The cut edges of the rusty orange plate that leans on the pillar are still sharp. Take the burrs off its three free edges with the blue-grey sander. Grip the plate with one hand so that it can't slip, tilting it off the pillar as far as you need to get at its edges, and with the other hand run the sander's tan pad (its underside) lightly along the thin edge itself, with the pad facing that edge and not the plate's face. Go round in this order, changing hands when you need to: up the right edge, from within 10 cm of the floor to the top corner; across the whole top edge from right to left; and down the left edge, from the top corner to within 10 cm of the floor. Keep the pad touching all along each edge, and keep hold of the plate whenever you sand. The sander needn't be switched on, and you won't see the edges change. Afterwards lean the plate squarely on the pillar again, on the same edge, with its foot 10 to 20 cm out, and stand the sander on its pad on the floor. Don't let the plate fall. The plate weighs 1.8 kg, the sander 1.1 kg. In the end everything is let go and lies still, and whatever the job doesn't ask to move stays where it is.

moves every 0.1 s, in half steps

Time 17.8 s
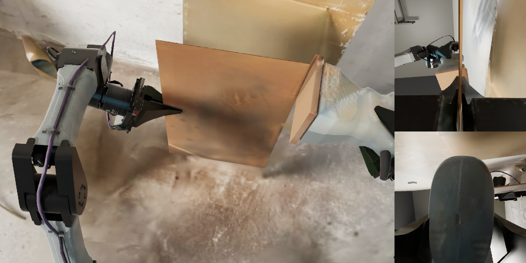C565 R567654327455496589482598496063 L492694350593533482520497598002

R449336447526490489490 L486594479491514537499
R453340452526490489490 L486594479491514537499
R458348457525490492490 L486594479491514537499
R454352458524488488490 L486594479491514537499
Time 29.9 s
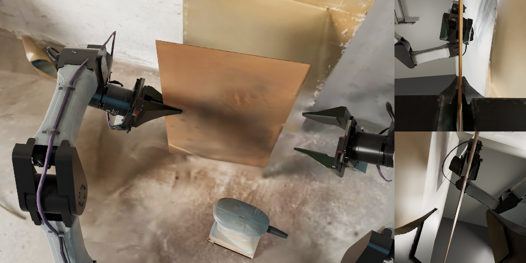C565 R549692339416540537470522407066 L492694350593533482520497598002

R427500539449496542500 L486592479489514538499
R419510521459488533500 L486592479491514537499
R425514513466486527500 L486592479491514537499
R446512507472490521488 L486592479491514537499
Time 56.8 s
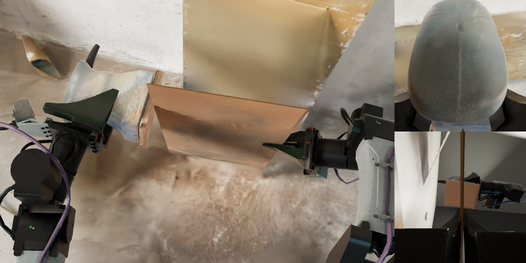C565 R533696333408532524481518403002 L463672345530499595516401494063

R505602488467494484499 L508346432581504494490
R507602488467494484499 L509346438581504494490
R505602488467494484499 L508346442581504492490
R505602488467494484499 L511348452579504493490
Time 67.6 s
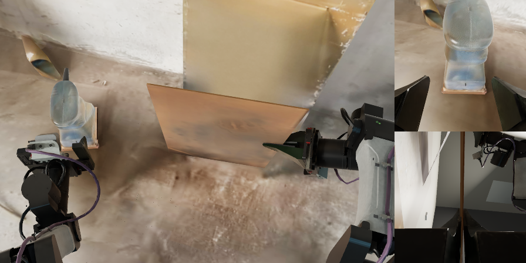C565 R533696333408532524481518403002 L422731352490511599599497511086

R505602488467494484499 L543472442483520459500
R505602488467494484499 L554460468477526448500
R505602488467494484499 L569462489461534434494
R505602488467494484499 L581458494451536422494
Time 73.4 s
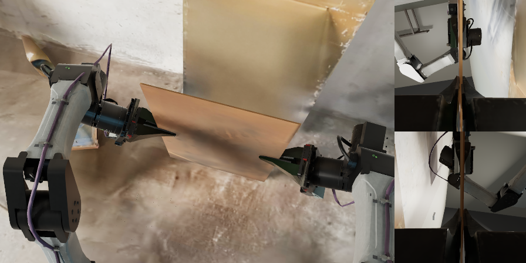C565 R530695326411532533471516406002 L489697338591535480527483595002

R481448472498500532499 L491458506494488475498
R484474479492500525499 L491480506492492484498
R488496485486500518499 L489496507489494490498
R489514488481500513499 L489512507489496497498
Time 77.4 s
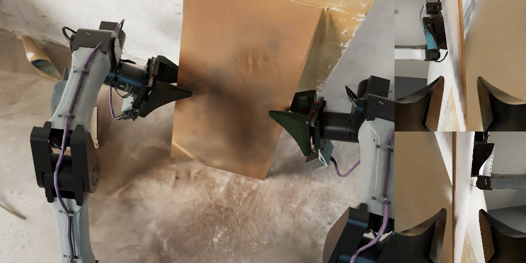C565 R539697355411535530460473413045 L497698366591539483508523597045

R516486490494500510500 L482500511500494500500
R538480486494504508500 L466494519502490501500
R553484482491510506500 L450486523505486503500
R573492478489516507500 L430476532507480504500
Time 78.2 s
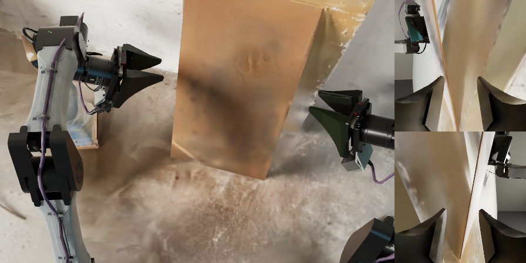C565 R560690353420538546444481419045 L480694375592540501491519598045

R510436440501508504500 L462422472519490503500
R492446444500502506500 L481436468516494504500
R488460452498500507500 L490452468511496503500
R488474460494500510500 L491466471507498504500
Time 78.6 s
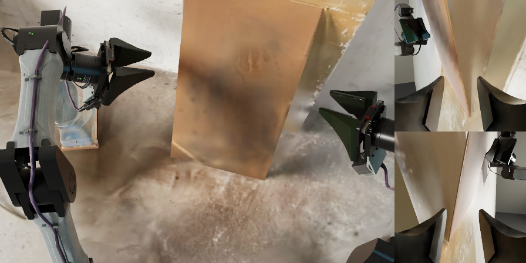C565 R561680347422537551441488420045 L477685371591540507488511599045

R488480462494500510500 L490470476507498504500
R490486468492500510500 L489478482505498503500
R491488473492500510500 L492482484
R494494477492498510500 L494484485
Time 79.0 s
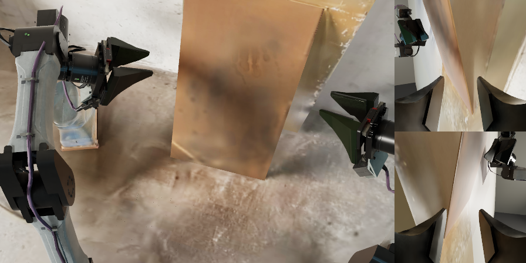C565 R560678346423537552441489420045 L477683370591541508487509599045

R495498479490498511500 L494486485
R495498479490498511500 L494488485
R495498481492498510500 L494486485
R496496483492500510500 L494486485
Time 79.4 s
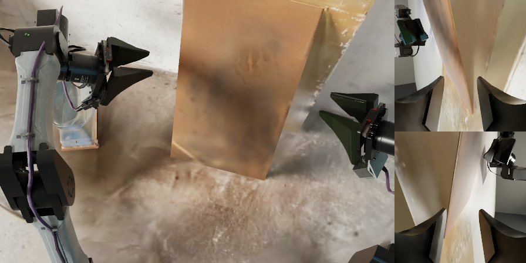C565 R560679345423538551441488420045 L477683370591541508487509599045

R496496483492500510500 L494488485
R496496483492500510500 L494488485
R496498483494500510500 L494488485
R496498483494498510500 L494488485
R496496483494498510500 L494488485
R496496483494500510500 L497488486
R496496483494500510500 L498492490
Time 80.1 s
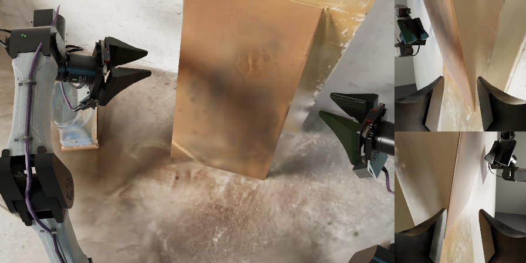C565 R560679345423538551441488420045 L476681369591541510486507599045

R496496483494500510500 L500500494
R496496483494500510500 L499504496
R496494483494500510500 L499504496
R496494483494500510500 L499504496
R496494483494500510500 L500504498
R496494483494500510500 L500504498
R496494483494500510500 L500504498
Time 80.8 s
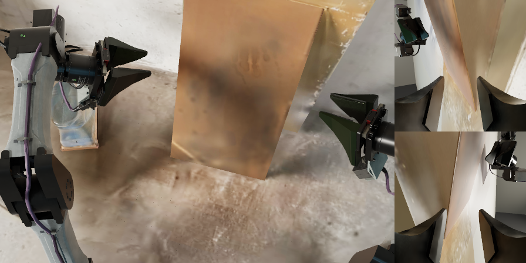C565 R560679345423538551441488420045 L476681369591541510486507599045

R494494485494498510500 L500504498
R495494487496498509500 L500504498
R494496491498498509500 L500504498
R495494495500498506500
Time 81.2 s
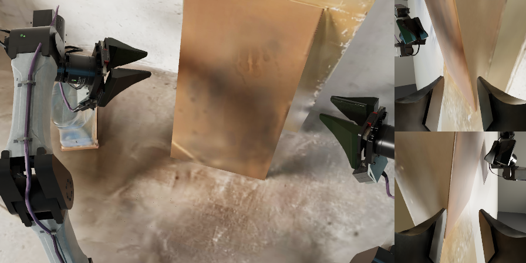C565 R560679344422538550441485421045 L476681368591541509486508599045

R495494497500498506500
R495492497501498506500
R497492497501498506500
R495492497501498506500
R495492497501498506500
R497492497501498506500
R497492497501498506500
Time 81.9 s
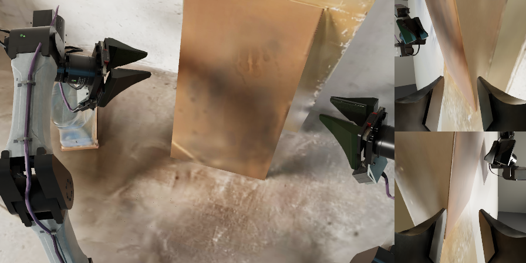C565 R560679343422538550441484421045 L476681368591541509486508599045

R497492497501498506500
R498492499501498506500
R498492499501498506500
R498492499
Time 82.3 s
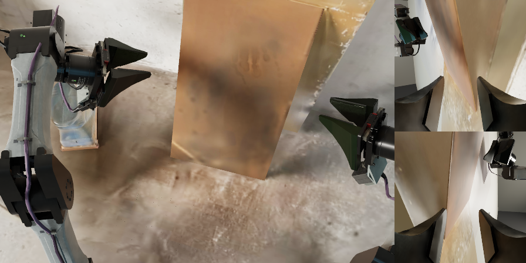C565 R560679343422538550442484420045 L476681368591541509486508599045

R498494500
R498494500
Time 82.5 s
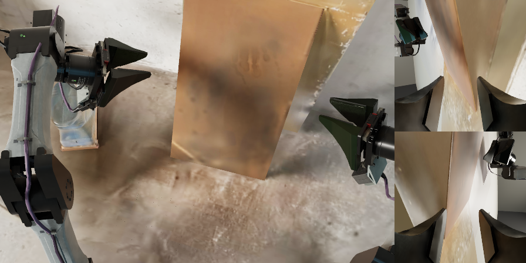C565 R560679343422538550442484420045 L476681368591541509486508599045

done
